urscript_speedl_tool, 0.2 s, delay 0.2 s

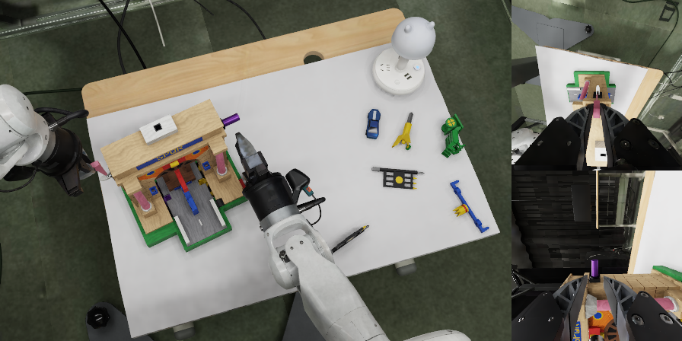R -33 1021 397, -44 0 90, 0 100 0, 25. L -285 941 327, 23 97 11, -44 1 90, 10. Camera 1230, 0 95 32, 100 0 0

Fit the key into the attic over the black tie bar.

speedl(in_tool([0.001, -0.002, -0.001, 0.00, 0.00, 0.00]), a=5) # right
rq_move(172) # right
speedl(in_tool([-0.002, 0.002, 0.000, 0.00, 0.00, 0.00]), a=5) # left
rq_move(255) # left
